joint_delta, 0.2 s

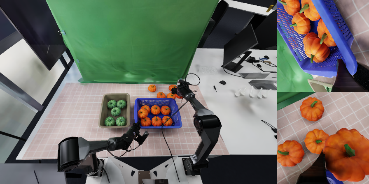R joints 7 110 -92 -24 55 48, 475 -310 140, 41 -29 -86, -50 -86 5, 78. L joints -68 83 -36 73 32 1, 225 43 92, 66 -28 -70, -52 50 -69, 18. Camera -68 57 852, 62 -3 -78, -1 -100 3

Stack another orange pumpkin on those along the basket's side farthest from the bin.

R554454561458523607494 L500500500500500500495
